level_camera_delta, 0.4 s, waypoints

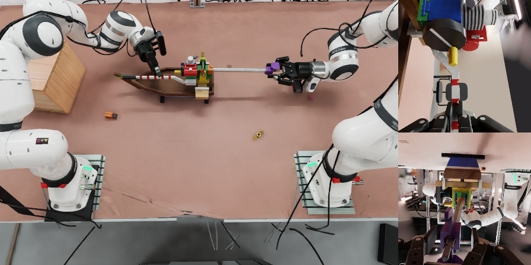R 303 869 638, -100 -4 -2, 2 -1 -100, 53. L -167 848 600, 48 -1 -88, 1 -100 2, 12. Camera 1027, 0 93 37, 100 0 0

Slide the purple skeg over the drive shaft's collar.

R571483500500500499501 L499500500500500500488
